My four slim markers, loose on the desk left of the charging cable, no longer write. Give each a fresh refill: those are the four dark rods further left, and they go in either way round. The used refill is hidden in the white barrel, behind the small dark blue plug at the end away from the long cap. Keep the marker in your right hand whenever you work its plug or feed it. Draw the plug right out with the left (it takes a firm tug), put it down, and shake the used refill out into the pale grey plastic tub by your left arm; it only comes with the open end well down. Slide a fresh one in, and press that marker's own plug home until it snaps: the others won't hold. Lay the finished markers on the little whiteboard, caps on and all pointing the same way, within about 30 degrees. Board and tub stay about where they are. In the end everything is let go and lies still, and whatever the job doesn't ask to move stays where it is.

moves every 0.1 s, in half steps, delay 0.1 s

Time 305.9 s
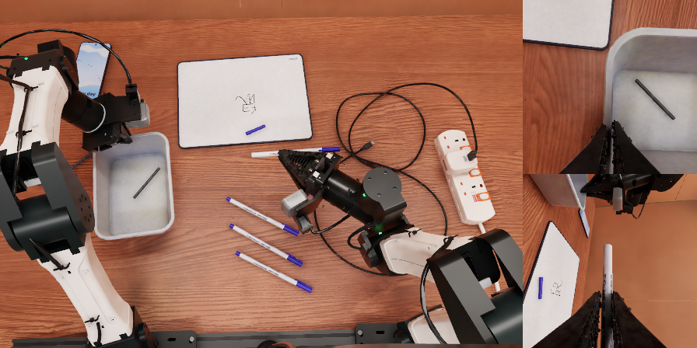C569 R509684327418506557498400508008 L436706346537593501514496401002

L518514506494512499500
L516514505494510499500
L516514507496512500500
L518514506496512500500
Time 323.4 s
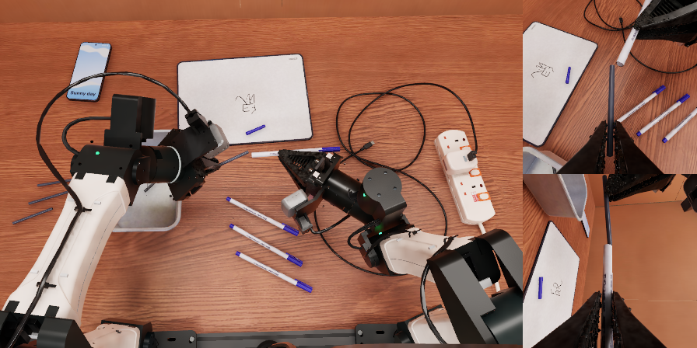C569 R509684327418506557498400508008 L482684322564572528542498409004

L507500497500504500497
L508500495
L507500497
L507502497499504502497
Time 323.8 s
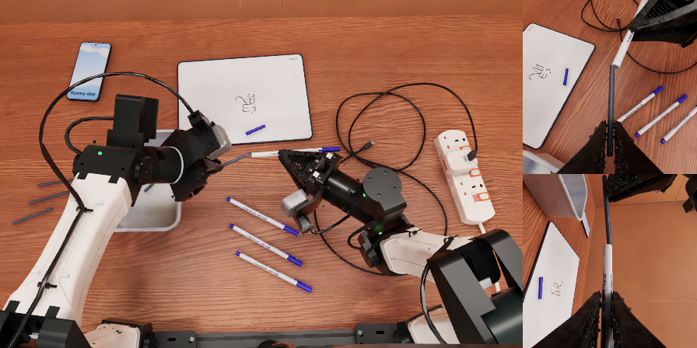C569 R509684327418506557498400508008 L484684322564572527541497409004

L507500497
L507500497
L507500497
L507500497500504500497
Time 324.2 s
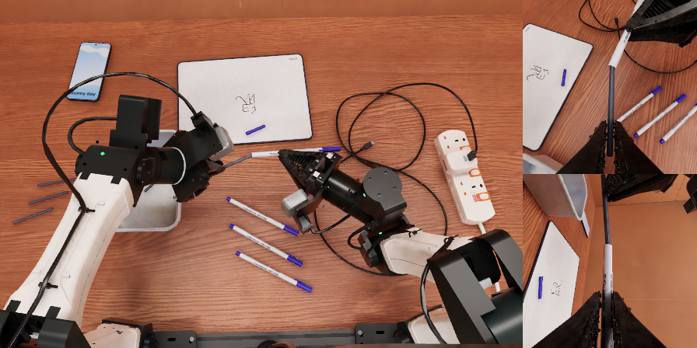C569 R509684328418506557498400508008 L484684322564572526540498408004

L507500497
L507500497
L507498497
L507498497
L507498497
L505498496
L504498498
L504498498
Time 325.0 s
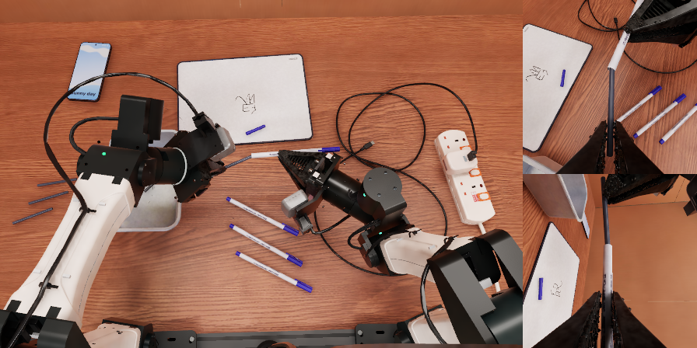C569 R509684327418506557498400508008 L485684321564572526540498408004

L504498498
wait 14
L501498505501510498497
L501498510500518500497
L501498517501528498497
L502500520503532495497
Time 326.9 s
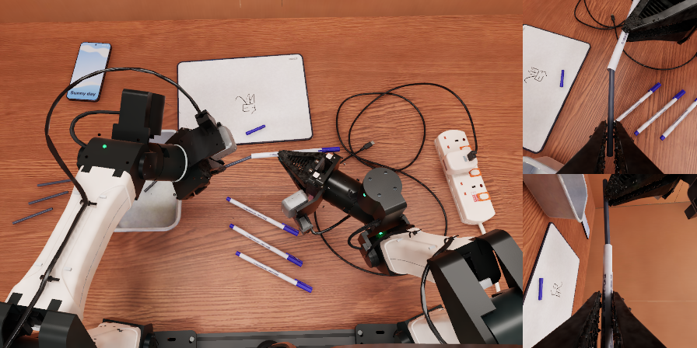C569 R509684327418506557498400508008 L485684322564574522535498406004

L504500521504536493497
L507500520504536493497
L509500520504534493497
L510500518506530494497
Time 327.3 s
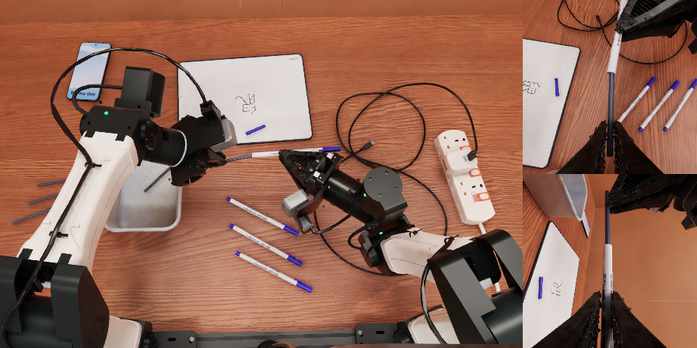C569 R509684327418506557498400508008 L485684325567574510518496402004

L512500514506520494497
L513500513505512496497
L518498509502506497497
L522498506
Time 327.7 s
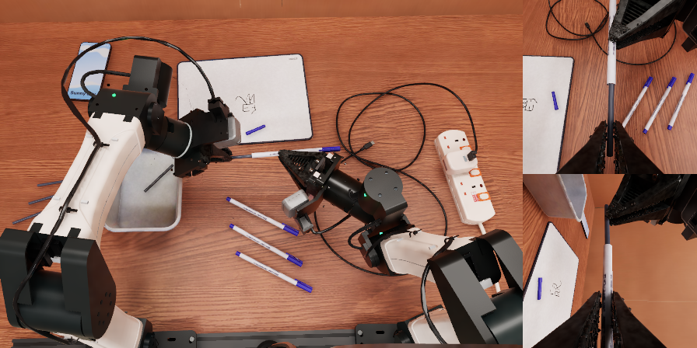C569 R509684327418506556498400507008 L488684326569573503506498400004

L518500506
L521500503
L521500503
L524500503496498495497
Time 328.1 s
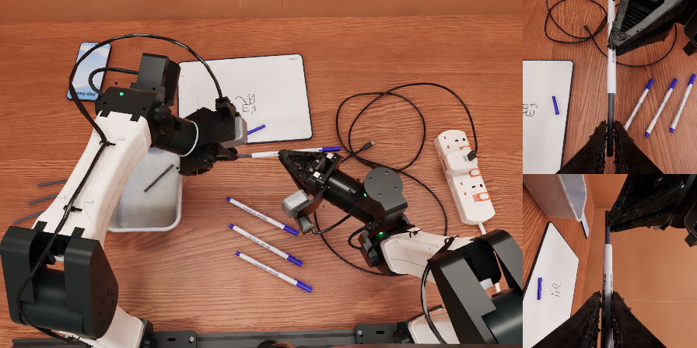C569 R509684327418506557498400508008 L490683326568573503505500400004

L522500502496498495497
L522500502496498495497
L522500502494498494497
L518500501494498494497
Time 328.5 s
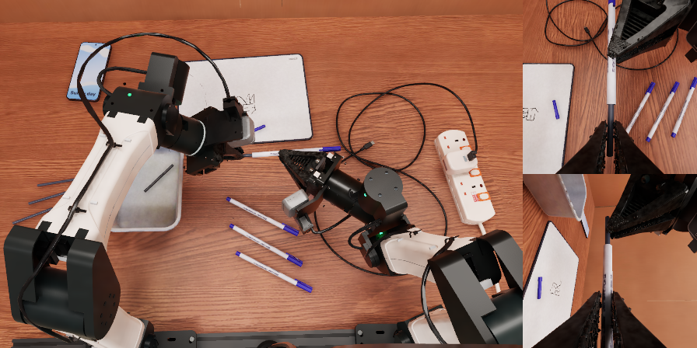C569 R509684327418506557498400508008 L493683327568573504505500400004

L513500501494498494497
L509500501496498495497
L507500500496498495497
L507500500496498495497
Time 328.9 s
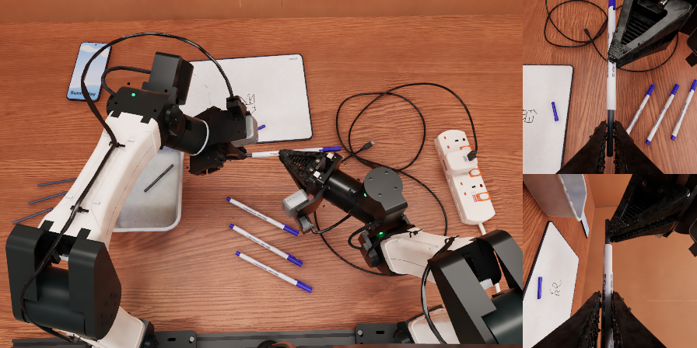C569 R509684327418506557498400508008 L494683327568573503505500400004

L507500500496498495497
L504500500496498495497
L504500500
hold
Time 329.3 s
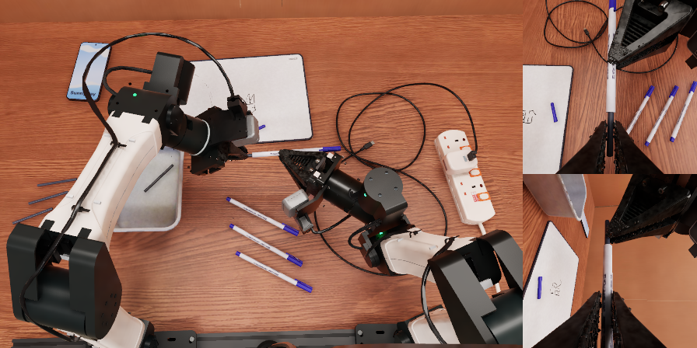C569 R509684327418506557498400508008 L495683327568573503506499400004

hold
hold
hold
hold
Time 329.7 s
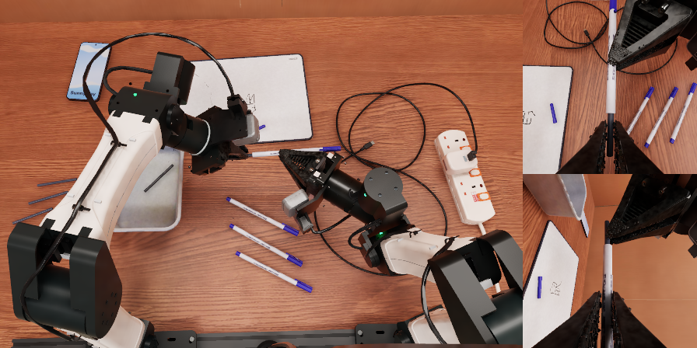C569 R509684328418506557498400507008 L495683327569573503506498400004

L500500500499500497516
L500500500501500498516
L496504500501500503511
R499498497 L479516508502494513500
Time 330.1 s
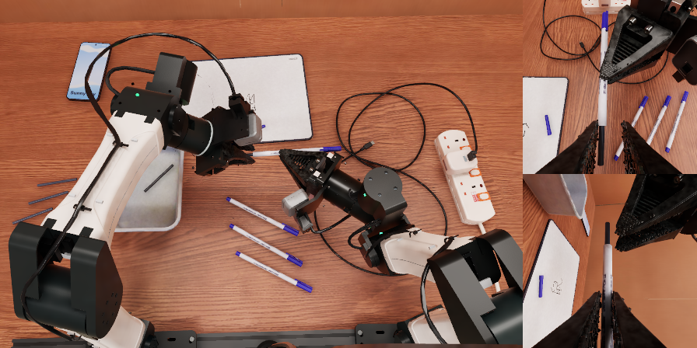C569 R509684328419506558498400508008 L498681325574567500503496400018

R498496496 L474518512504494516500
R498496496 L474518512504494516500
R498496496 L466518510502494515500
R498496496 L458514508502496513500
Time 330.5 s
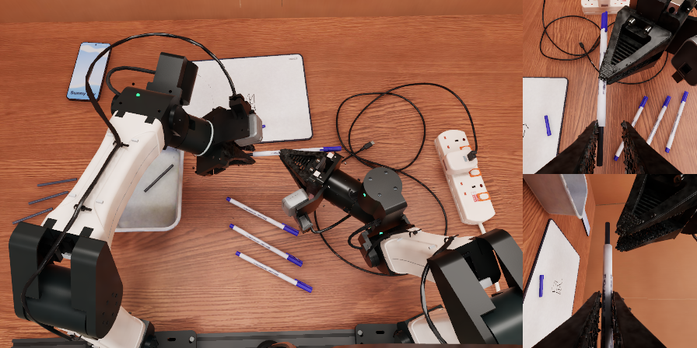C569 R509684328419506558498400508008 L498681325573568500504496400019

R498496499 L434508505502496508500
L415504505505498508500
L423500505506502506500
R498496499498498503493 L442518524509498505500
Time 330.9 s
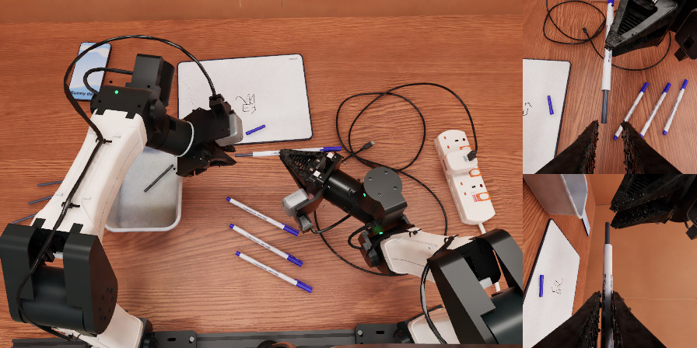C569 R509684328419506558498400508008 L488683325571571501507494400019

R498496499494498506493 L457536544510494506500
R498496499493500508493 L466542545506492506500
R498498499487500511493 L481556544499488506500
R500498500482500515493 L495566548498484508500
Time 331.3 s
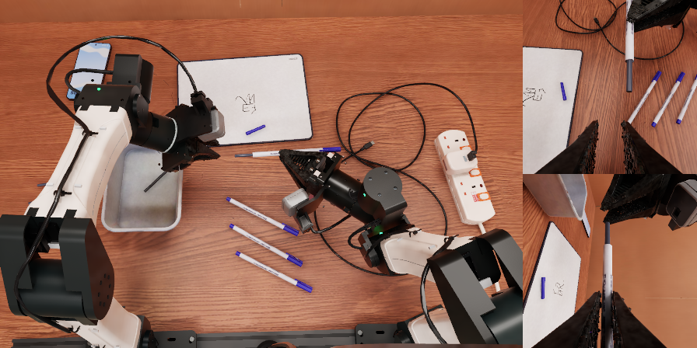C569 R509684328418506558500401511008 L482687331570571506510499401019

R500498500478502517493 L502576548492480509500
R500498500474502520493 L506586541485476510500
R500498500471502522493 L515586541485474510500
R500498500471502522493 L519584539485474510500
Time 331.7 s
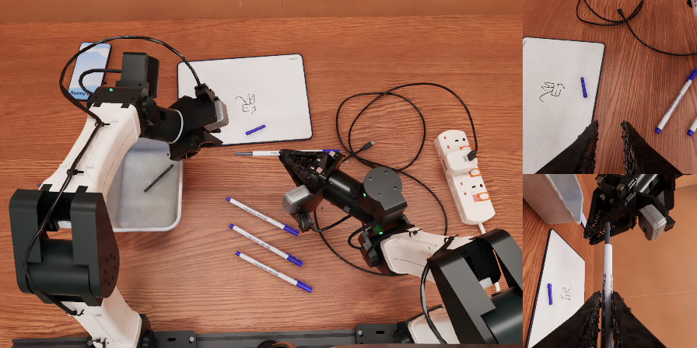C569 R509684328418506558508403522008 L482696342569571515518504402019

R500498500470502524493 L520584537482474510500
R500498500470502524493 L517580534482474510500
R500498500472502520493 L515572530485476510500
R500498500478502517493 L509554524488480509500
